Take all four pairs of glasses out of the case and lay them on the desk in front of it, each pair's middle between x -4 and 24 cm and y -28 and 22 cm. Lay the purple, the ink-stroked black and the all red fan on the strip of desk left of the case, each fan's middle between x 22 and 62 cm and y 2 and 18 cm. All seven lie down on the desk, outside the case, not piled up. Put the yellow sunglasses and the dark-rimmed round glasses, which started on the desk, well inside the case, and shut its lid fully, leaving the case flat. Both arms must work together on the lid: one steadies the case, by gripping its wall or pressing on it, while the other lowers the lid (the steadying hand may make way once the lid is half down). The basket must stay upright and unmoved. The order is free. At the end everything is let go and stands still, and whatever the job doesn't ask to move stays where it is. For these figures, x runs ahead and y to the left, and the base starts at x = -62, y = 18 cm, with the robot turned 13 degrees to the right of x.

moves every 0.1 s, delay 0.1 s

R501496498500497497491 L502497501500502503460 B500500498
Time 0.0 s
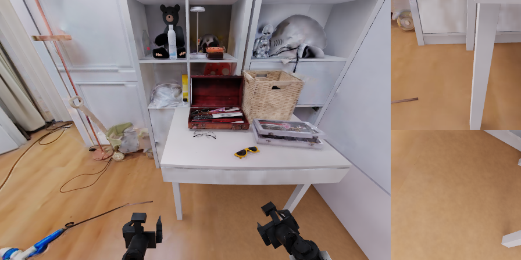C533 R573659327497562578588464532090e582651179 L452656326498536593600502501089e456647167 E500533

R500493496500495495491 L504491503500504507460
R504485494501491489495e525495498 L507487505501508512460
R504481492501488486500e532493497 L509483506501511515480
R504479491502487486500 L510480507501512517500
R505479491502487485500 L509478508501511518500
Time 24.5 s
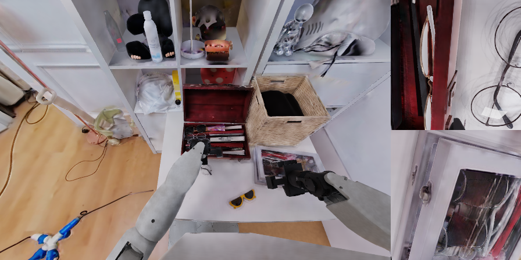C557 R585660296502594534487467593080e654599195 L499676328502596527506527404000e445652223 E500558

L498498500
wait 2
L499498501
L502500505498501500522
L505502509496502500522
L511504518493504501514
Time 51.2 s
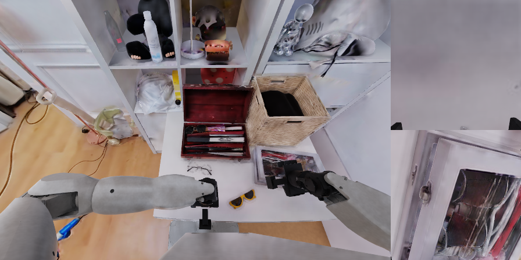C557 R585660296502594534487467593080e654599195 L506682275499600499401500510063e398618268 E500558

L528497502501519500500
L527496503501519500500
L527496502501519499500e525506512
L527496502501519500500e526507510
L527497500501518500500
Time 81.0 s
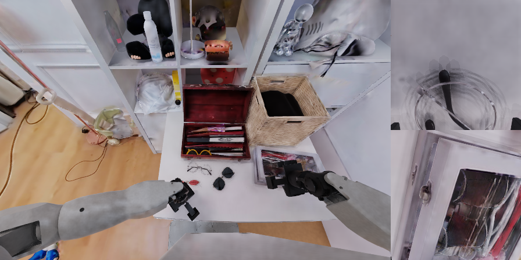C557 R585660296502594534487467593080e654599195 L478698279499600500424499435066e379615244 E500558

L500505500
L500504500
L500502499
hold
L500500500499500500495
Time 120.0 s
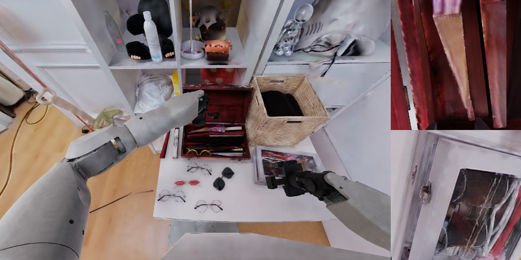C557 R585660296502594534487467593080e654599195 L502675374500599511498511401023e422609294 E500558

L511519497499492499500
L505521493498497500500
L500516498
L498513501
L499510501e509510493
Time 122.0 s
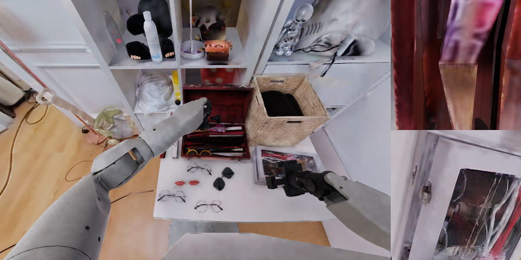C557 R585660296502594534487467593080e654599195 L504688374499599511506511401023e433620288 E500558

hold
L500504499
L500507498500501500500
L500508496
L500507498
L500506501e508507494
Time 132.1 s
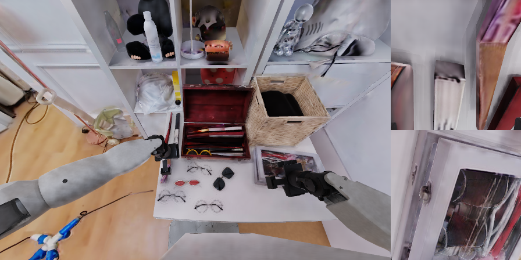C557 R585660296502594534487467593080e654599195 L465682329509597522401512488075e376606254 E500558

L540498486499489501500
L541499484498489501500e529528506
L542498484499490501500e531529506
L542498483499490501500
L541498484498490501500
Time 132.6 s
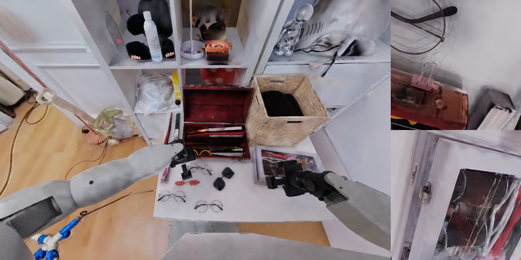C557 R585660296502594534487467593080e654599195 L482682322499598521406507467075e389617257 E500558

L540497486499490501500
L540497487499490502500
L539499485499489502500
L540499485499489502500
L539498485498490502500e534509517
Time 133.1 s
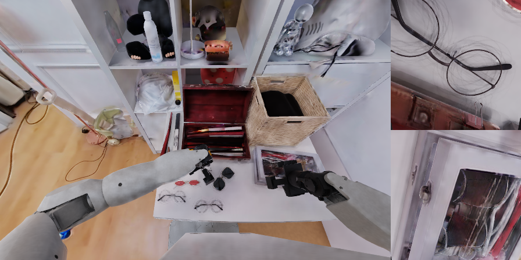C557 R585660296502594534487467593080e654599195 L500681315491598519414502449075e404627262 E500558

L526498492499495500500e519499518
L517503499500496500500
L509507506501494501500
L511512501500495502500
L510512497e508496511
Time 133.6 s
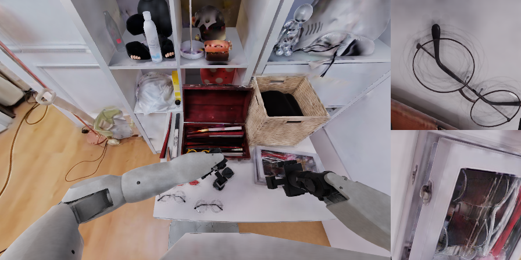C557 R585660296502594534487467593080e654599195 L508686314487598517420500440075e413629266 E500558

L505511498e500492511
L498507504
L495502512
L497502505
L499504502e497492509
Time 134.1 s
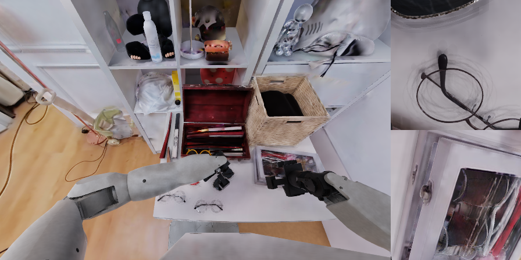C557 R585660296502594534487467593080e654599195 L510690312487598516420499440075e415629268 E500558

L499505501e497490511
L497504505
L497501508
L498500503
Le498495504
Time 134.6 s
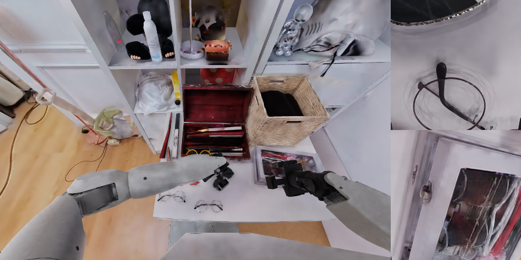C557 R585660296502594534487467593080e654599195 L510693312487598516419499441075e414627270 E500558

Le499495504
L499498502
L500497502
L500498501
hold
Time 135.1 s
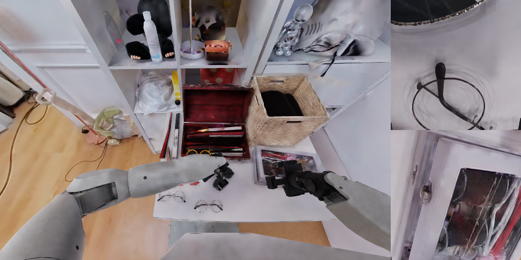C557 R585660296502594534487467593080e654599195 L510693312487598516419499441075e414627271 E500558

hold
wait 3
L499501501500498500500
L500503502500497500500
L500506502500496500500
L501506503500495500500e502496505
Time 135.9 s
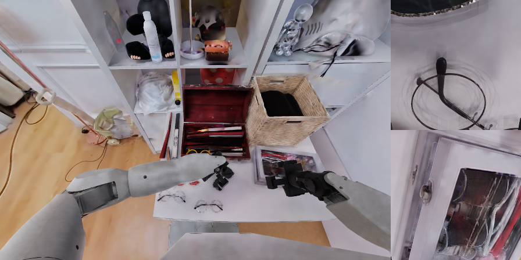C557 R585660296502594534487467593080e654599195 L508694314486598516422499438075e414626271 E500558

L501504502500496499500e502495507
L501504501
L501503505
L500505503500499500500
L500506501
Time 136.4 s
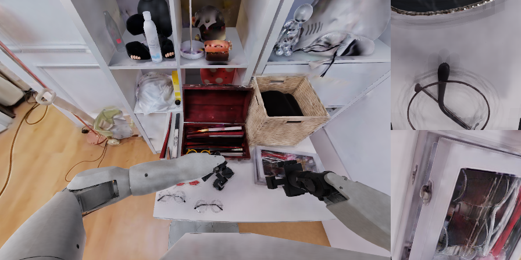C557 R585660296502594534487467593080e654599195 L508697315486598516425499434075e414626273 E500558

L501506500e502495506
L502504500e502494508
L500503501
L501501505
L501502503
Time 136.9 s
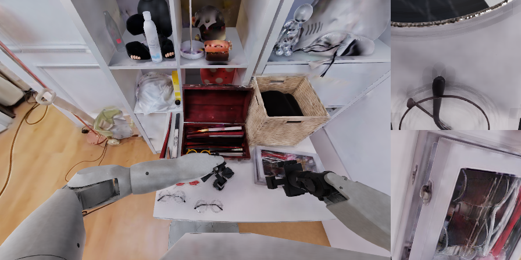C557 R585660296502594534487467593080e654599195 L508700315486598515425499434075e415625274 E500558

L502503501
L502501500
L502500499e502497504
L502500499500500500495e501496504
L501499500500500500495
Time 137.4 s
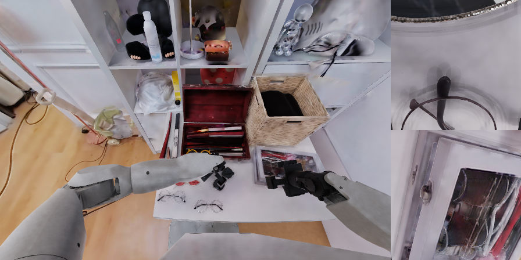C557 R585660296502594534487467593080e654599195 L508701314486598515425499434074e415625274 E500558

L502498501500500500492
L501499500500500500492
L501500499500500500492
L500499500500500500492
L500499500500500500492
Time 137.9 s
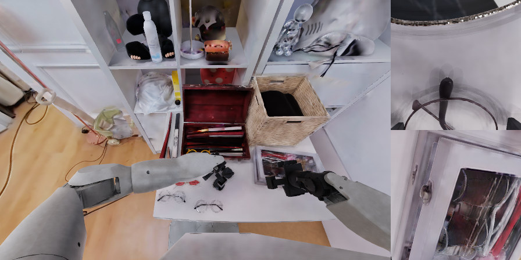C557 R585660296502594534487467593080e654599195 L508701315486598515425499434057e415624275 E500558

L500499500500500500492
L500499500500500500492
L500499499500500500492
L500499499500500500495
L500499500500500500495
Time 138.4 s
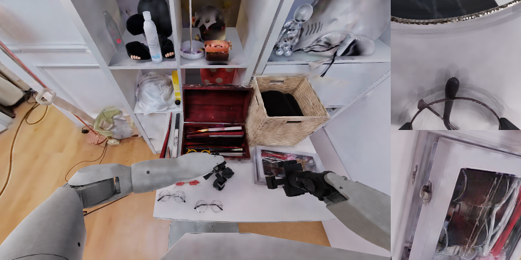C557 R585660296502594534487467593080e654599195 L508701315486598515425499434051e415624275 E500558

L500499500500500500506
hold
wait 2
L500493500
L500487500
L500477501
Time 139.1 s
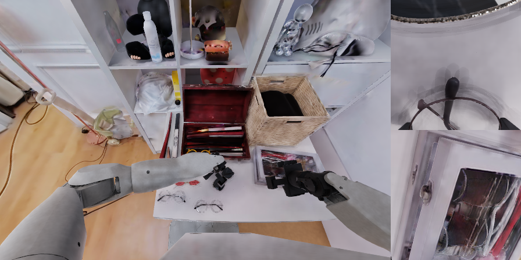C557 R585660296502594534487467593080e654599195 L509699315486598515425499434051e415623276 E500558

L501470501
L502465507e496481518
L504463511e498478522
L512460524502499500500
L520459533
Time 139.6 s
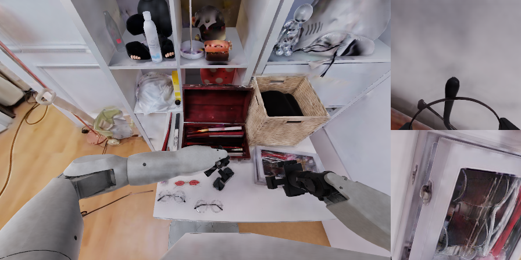C557 R585660296502594534487467593080e654599195 L510684318485598515425499434051e416617283 E500558

L526474535501498500500
L528487533e528484527
L524496530500499500500e527484525
L522497530500498500500
L524495536502498499500
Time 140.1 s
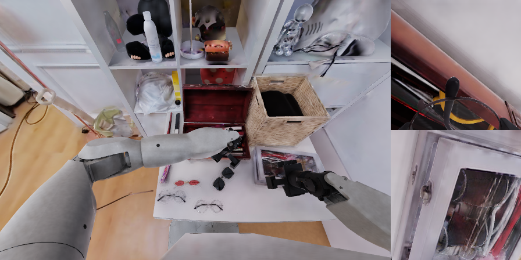C557 R585660296502594534487467593080e654599195 L521678333485598514428499430052e427611294 E500558

L524498533501498500500
L525500528e532488516
L526501529499499499500e532487516
L524498534500499500500
L517508525
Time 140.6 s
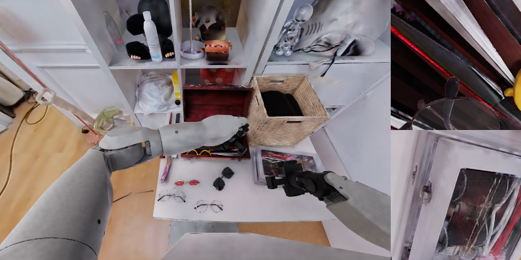C557 R585660296502594534487467593080e654599195 L532679349484598514431499428052e441609299 E500558

L511518511
L506522502
L502519498
L501516498
L501512498
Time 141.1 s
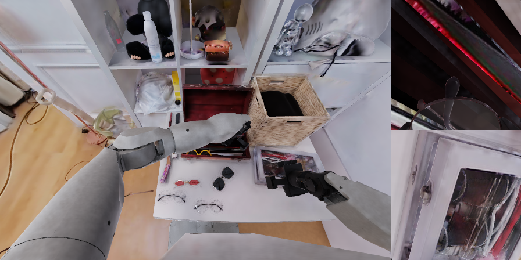C557 R585660296502594534487467593080e654599195 L535687353484598515431499428052e448610299 E500558

L501510499
L502508498
L502508498
L501508498
L500508498
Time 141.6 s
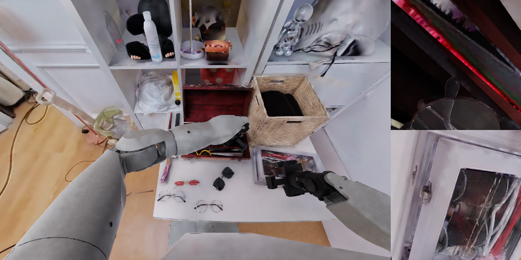C557 R585660296502594534487467593080e654599195 L535690353484598514431500428052e449612298 E500558

L501507498
L501506499
L501503498500500499514
L501501498500500500509
L500501498500500500505
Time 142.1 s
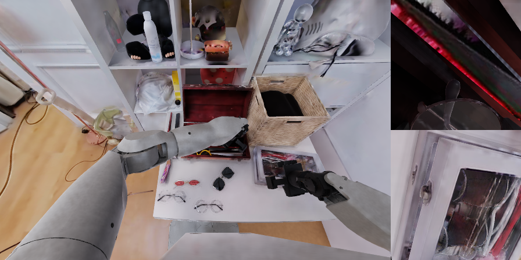C557 R585660296502594534487467593080e654599195 L535692353485598515431500428062e450612298 E500558

hold
hold
hold
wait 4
L501494499
L502488498
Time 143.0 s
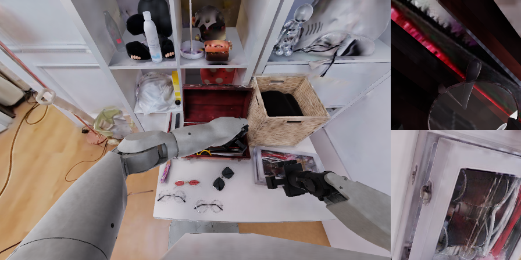C557 R585660296502594534487467593080e654599195 L535693353485598514431500428061e449612298 E500558

L502474496
L501464496501501500500
Re495506493 L499466501
Re494507492 L485474501503506500470
L472482495504511501470
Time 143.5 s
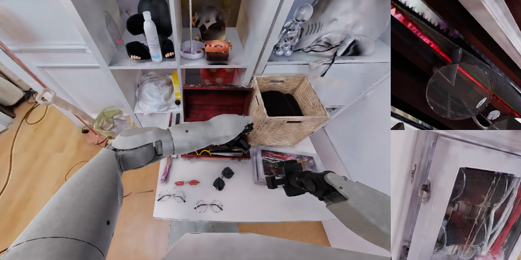C557 R585660297503594534487466593080e653600195 L536681349486598516428501431047e444609299 E500558

L467488495503511502483
R497498502500500500508 L464493497504510502500
R494496505500500500508 L463496496505512502500
R493495507500500500505 L469494495504512501500
R486489516502501501500e486524512 L466495497503511502500
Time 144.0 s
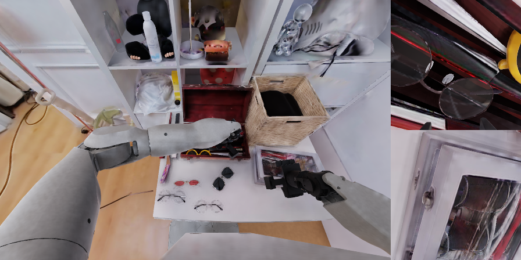C557 R583660297502594533486468594087e651604197 L520679344487596524415502448029e426605298 E500558

R478487522502502501500e479534520 L464495497504512502500
R475487522502502502500 L468494497504511501500e464499484
R474485525502503501500e478532528 L467496496504510501500e465503480
R474482529503503500500e475533532 L468499493503510501500
R469481530503503502500 L466503487502511502500
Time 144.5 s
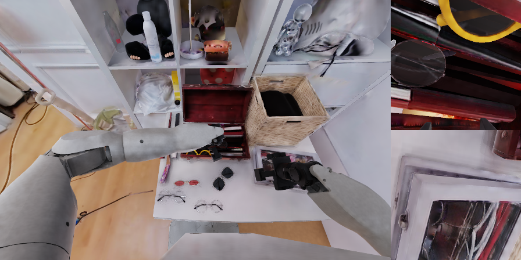C557 R573656304503594533489467594087e644615206 L505677343491594534406503467029e410603292 E500558

R477486521e480522525 L477500495501506502500e478502483
R478485523e479520528 L477497498502507501500e478504481
R475485524502502500500 L477498494503510500500
R469483526502502501500 L467502486502512502500
R480485520502502502500 L473501494501506502500
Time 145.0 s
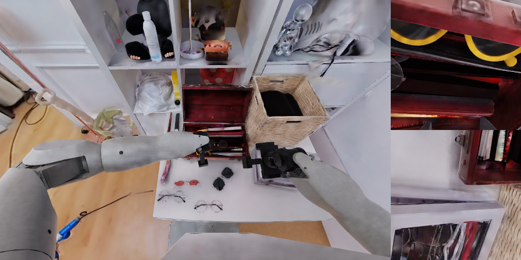C557 R561652313503594533492467594087e634625219 L494677338496592539401503485029e397602284 E500558

R482485522502502502500 L476497499502506501500e479499480
R479487523 L476495497504510501500e475499475
R472484529502502501500 L471499489503511501500
R481485522503502501500 L473507487500505502500
R484487522e477510522 L479505497501504501500
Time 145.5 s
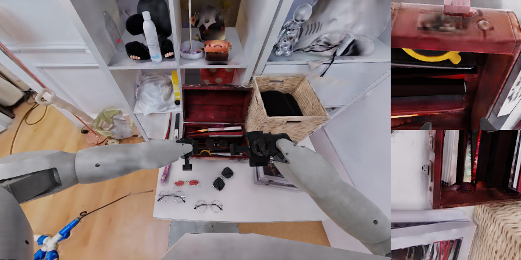C557 R551646323502593536495464593087e625630234 L481678336499590543400500498029e385600274 E500558

R482489524500501501500e478506529 L485504502502507501500
R475486532501502502500 L481507500502508501500e486500481
R484486523 L485504499501504501500e490504482
R491485527e499486535 L490508500
R490486532501502500500 L498515498
